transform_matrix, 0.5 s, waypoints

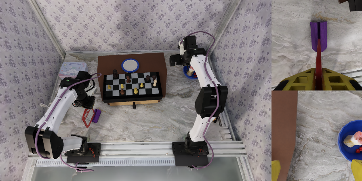R 476 -274 206, 53 4 -85, 7 -100 0, 87. L 202 261 163, 5 -1 -100, -26 -97 0, 5. Camera -171 -6 974, 50 1 -86, -1 -100 -1
right matrix: 0.846 0.071 0.528 0.476 0.058 -0.997 0.041 -0.274 0.529 -0.004 -0.848 0.206; gripper: 0.087
left matrix: 0.964 -0.262 0.052 0.202 -0.261 -0.965 -0.013 0.261 0.054 -0.001 -0.999 0.163; gripper: 0.005

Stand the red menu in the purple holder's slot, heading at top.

right matrix: 0.846 0.071 0.529 0.476 0.058 -0.997 0.041 -0.274 0.530 -0.004 -0.848 0.206; gripper: 0.088
left matrix: 0.965 -0.249 0.088 0.211 -0.249 -0.968 -0.003 0.260 0.086 -0.019 -0.996 0.147; gripper: 0.000
